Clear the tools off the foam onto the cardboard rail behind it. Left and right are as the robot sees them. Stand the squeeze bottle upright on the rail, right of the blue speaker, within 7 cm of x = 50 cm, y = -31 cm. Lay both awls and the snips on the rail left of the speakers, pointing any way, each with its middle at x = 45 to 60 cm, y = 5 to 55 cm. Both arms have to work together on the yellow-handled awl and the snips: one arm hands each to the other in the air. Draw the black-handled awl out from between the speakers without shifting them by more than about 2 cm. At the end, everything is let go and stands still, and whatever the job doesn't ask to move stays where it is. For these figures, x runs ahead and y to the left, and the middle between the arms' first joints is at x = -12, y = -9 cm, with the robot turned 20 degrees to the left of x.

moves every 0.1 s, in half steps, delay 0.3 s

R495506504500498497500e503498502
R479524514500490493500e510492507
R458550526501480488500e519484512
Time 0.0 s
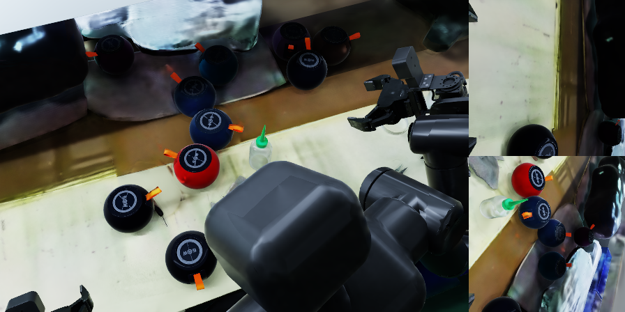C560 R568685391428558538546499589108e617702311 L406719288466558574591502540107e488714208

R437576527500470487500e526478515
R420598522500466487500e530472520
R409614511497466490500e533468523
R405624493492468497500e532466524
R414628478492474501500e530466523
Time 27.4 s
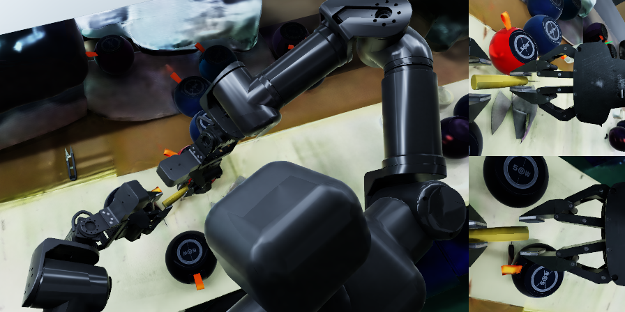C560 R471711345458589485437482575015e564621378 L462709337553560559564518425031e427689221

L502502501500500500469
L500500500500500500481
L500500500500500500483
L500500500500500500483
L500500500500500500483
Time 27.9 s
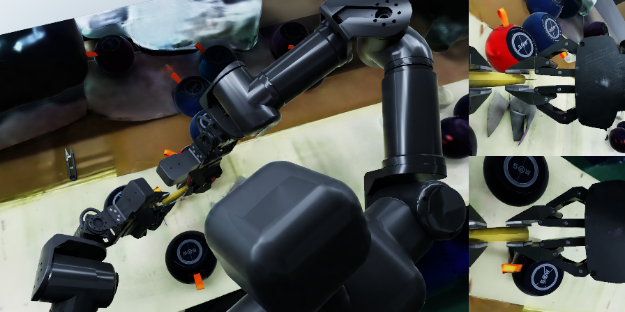C560 R471711346457589486437482575015e564621378 L463711339553560559564517425017e428691223

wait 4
R500500497498498499529
R500500497498498499529
R497500500502500501523
R498500506502502501507
hold
hold
hold
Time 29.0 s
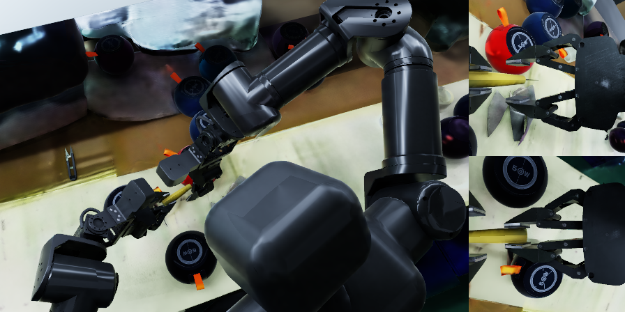C560 R471711345458589485436483575041e564621378 L464711339553560559564517425017e427691223

R504496505 L487498490
R507494508 L477498480
R514488511 L453504482500496500490
R522482514 L437508487498494499490
R519484512 L422522526497486498490
R513488510 L417534563498480496490
R508496503 L418538586499478494490
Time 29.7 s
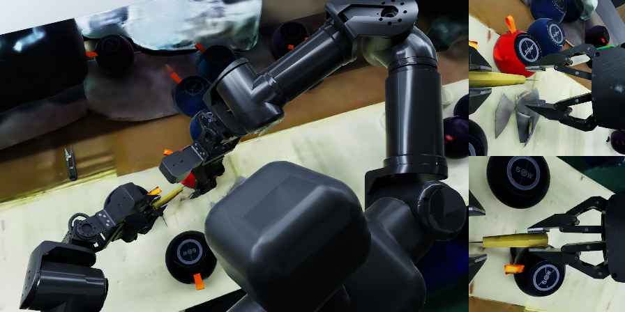C560 R473710347458589484436483575042e566620378 L457711337552560560565518426017e427689221

R503498502 L414540593498476496490
L413540598498476496490e518522592
L415540596496476495490e520516596
L415544589497470490490
L412544584498464493490
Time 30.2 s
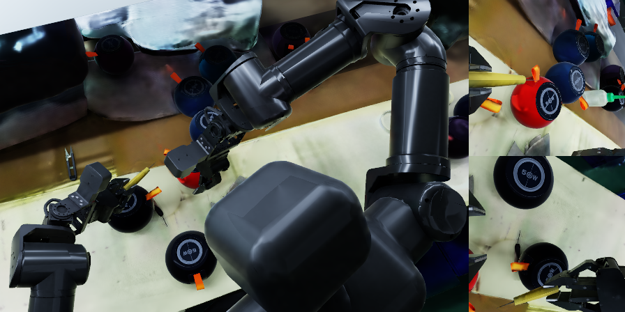C560 R475708348458589485437483575042e570619378 L435720354542560568578515439017e428692233

L412554566496450492490
L415556553496440489490
L420564542495436486490
L423566542495436486490
L443564535497454488490
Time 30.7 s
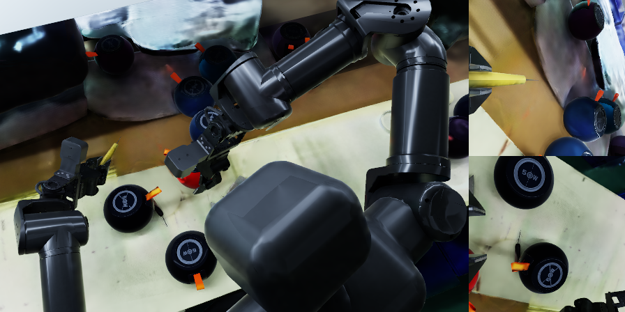C560 R475708348458589485437483575042e570619378 L412731376518560578595509471017e435695254

L461564531499470492490
L478560519498484496490
L496552512
L496534505
L500520500
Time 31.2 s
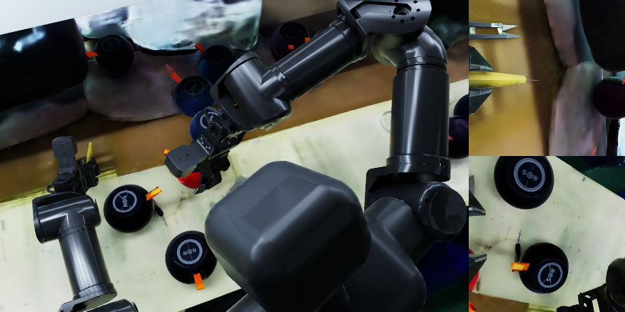C560 R475708348458589485437483575042e570619378 L396748385489561578599500513017e444694269

L500506500e490494497
Le489494494
hold
hold
hold
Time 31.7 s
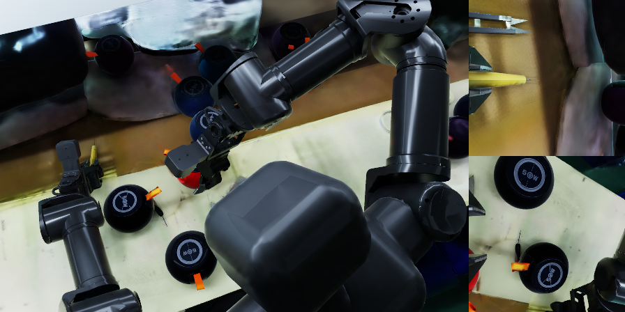C560 R475708348458589485437483575042e570619378 L396754386489562578599499515017e444692273

R497502500502498501500e497500500
R487504498503492502500e487498500
R475506493506482502500e471496498
R462510494512474501500e456496495
R456514489514468501500e445496493
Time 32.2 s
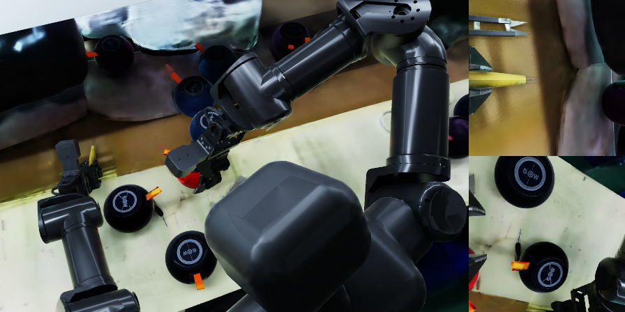C560 R475708348457589485436482574042e569619378 L395754386489562578599500514017e443691273

R455522481516462499500e437496490
R454528478518456499500e431498485
R458534476522450497500e426498482
R465540473526446492500e423500476
R473544472528444489500e422504474
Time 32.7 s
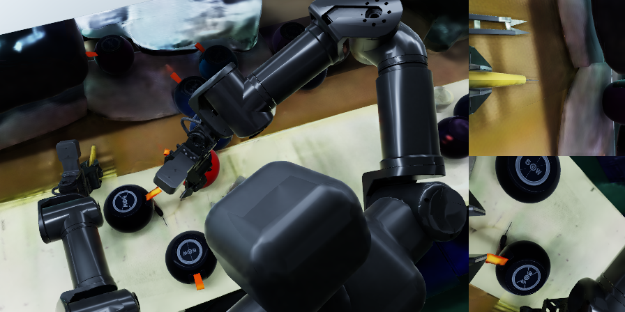C560 R465711346460590484418473550042e557618376 L396754386489562578599500514017e443691273

R481546475530444487500e425506470
R486546482531444486500e430506467
R490544490532448484500e434508465
R494540495531452486500e443510466
R497534498528458486500e450510470
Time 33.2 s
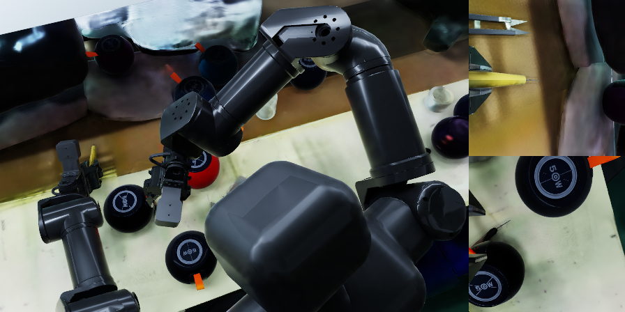C560 R457720340475596492403474496042e539618370 L396754386489562578599500514017e443691273

R496528502524466488500e459508474
R496520502519476492500e469508479
R499514502511486496500e482506487
R500508497504494498500e492504494
R498504499
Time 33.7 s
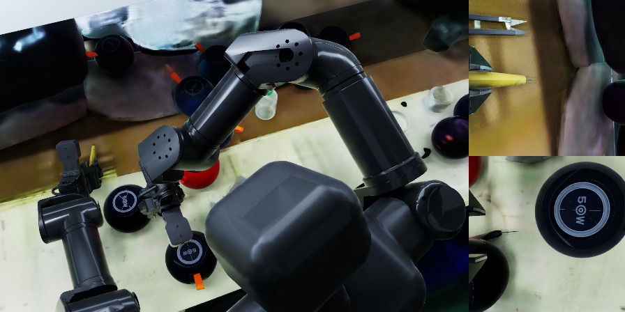C560 R456728340486599510411492455042e527619362 L396754386489562578599500514017e443691273

hold
hold
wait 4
R499510502496500499473 L500500500500500500517
R498520506493500500473 L500500500500500500517
R496542515487500500482e517562533 L500500500500500500514
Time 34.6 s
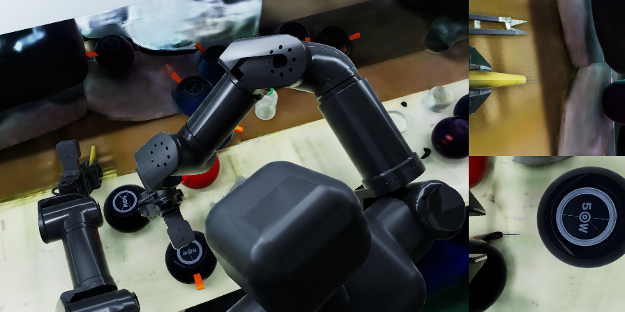C560 R456729340487598513413495451042e525621361 L396754386489562578599500514017e443691273

R497558520483502500500e521584539 L500500500500500500505
R498572513484504498500 L501490496
R492574504491502498500 L502480491
R493570500 L502454474502500501506e472516444
R496566499e500572503 L502434461502500501506e464518428
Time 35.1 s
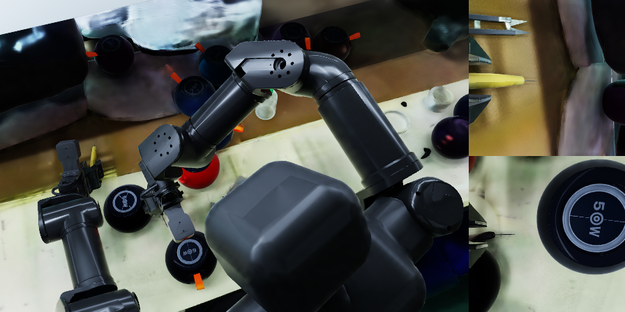C560 R455738342487599504413491451017e527632366 L396753386489562578599500514033e443692272

R497556500e508570506 L495420441499502504508
R498550496 L494412432500502500506
R497534498 L482406421502500501505
R497526498 L480402420
R500518500e512534504 L486428439
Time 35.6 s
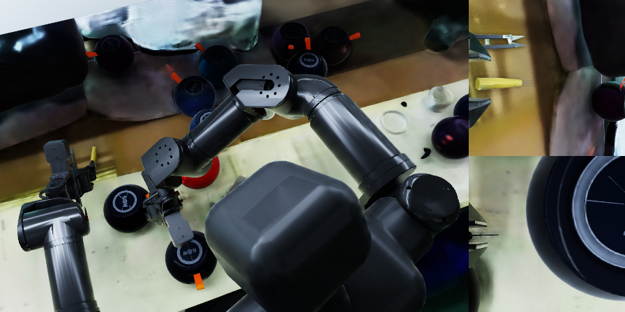C560 R453754343488599502413490451017e525647365 L395739376489562578599500514041e437695258

R500512500e517536508 L489450462
R500506497496502502484 L500480483
R501506498499500502484 L499494494
R506502499500500500492 L502502497
R504500501
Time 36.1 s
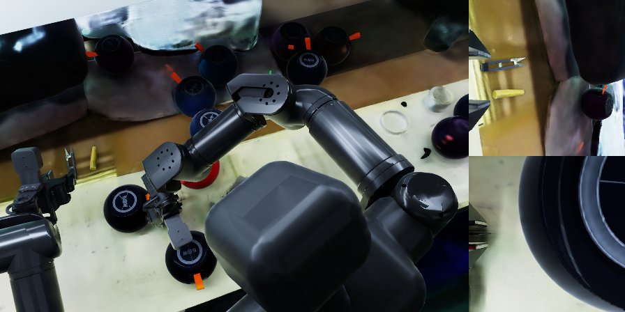C560 R452758343488599502413490451013e526654365 L391721361488561578599500514045e431694245

R504502501
R503502500
hold
hold
hold
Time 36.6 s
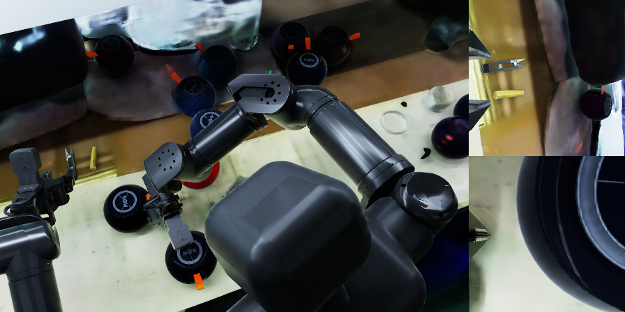C560 R452758343487599501413490451001e527654366 L391721361488561578599500514045e430694244

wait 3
R509492504
R514484508
R521466516
R523452520e543480530
R526440522e550476533
R525436519
R523426520
R519418522
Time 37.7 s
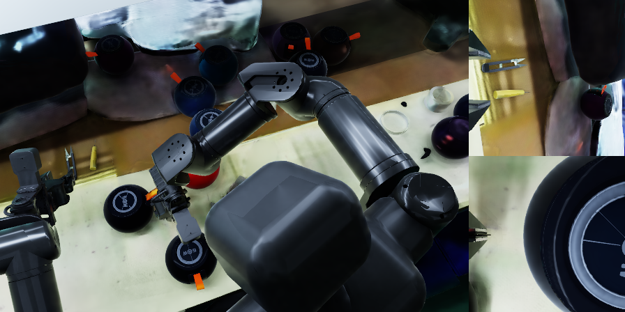C560 R459752345489599501413491451001e533650370 L391721360489561578599500514045e430694244

R510412517
R505410514
R497420510
R493432510
R492460504
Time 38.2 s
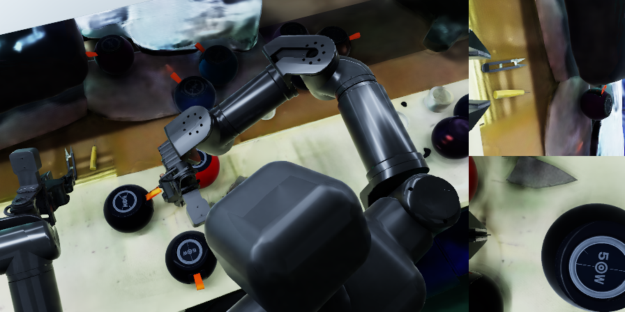C560 R465735349489599501413491452001e543641376 L391721360489561578599500514045e430694244

R493482502
R497494500
R496494502
R496494502
R496494502
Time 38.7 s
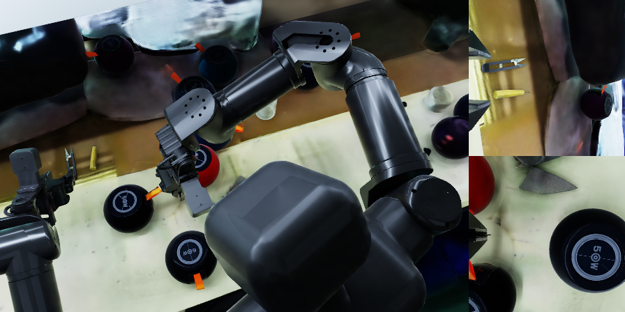C560 R465725350488599501413490451001e546635377 L391721360489561578599500514045e430694244

R496494502
R496496502
hold
hold
hold
hold
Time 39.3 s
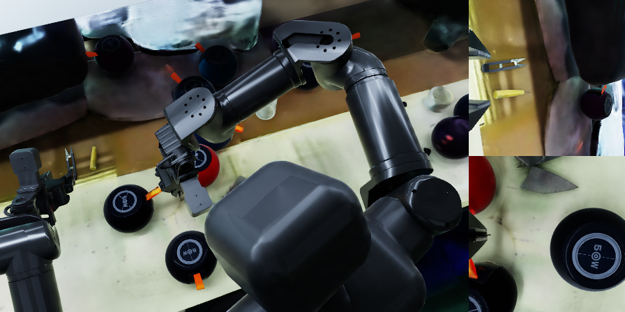C560 R465724350488599501413490451001e546635377 L391721360489561578599500514045e430694244

R483498512499506504500
R469498524498514509500
R441498545495526516500
R420500560491534521500
R406500572492540524500
R402502573492542527500
R414520573493540525500
R429538574492540524500
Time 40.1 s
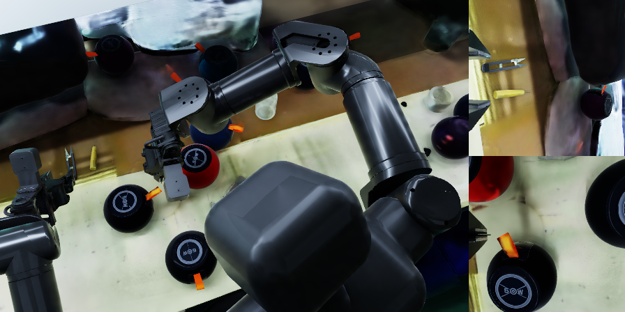C560 R451722362475597502407476471001e544639376 L391721360489561578599500514045e430694244

R442562576492538524500
R451578581493538522500
R460586573492536517500
R463584562492532517500
R468582539496518512500
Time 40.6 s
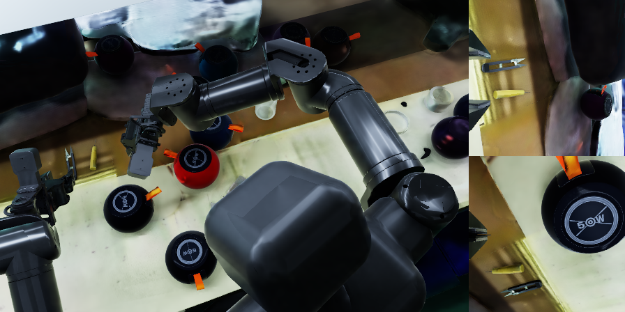C560 R430729383454588510412453507001e537650372 L391721360489561578599500514045e430694244

R477584520498510503500
R484568508
R492554501
R497534500
R500522497
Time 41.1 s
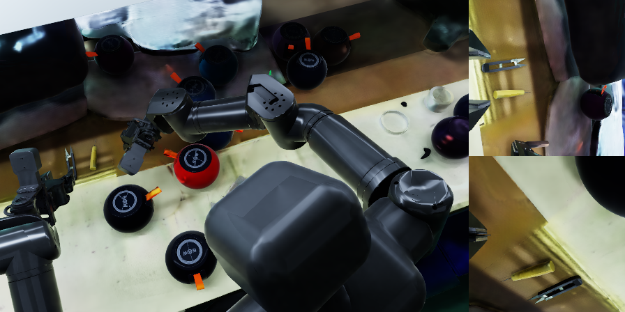C560 R421748396447583516420445524001e526666362 L391721360489561578599500514045e430694244

R501512498
R502508497
R501506496
R501506496
R501504498
